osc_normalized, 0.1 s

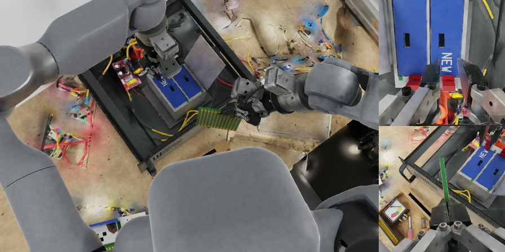R 326 -92 253, 19 61 -77, 95 -33 -3, 5. L 480 23 147, -16 -8 -98, -43 90 0, 20. Camera 4 45 1293, 28 -5 -96, -19 -98 0

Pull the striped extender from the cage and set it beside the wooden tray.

[-0.028, 0.011, -0.009, -0.002, 0.006, 0.066, 1.00, -0.018, 0.071, 0.042, 0.000, 0.000, 0.000, 0.55]
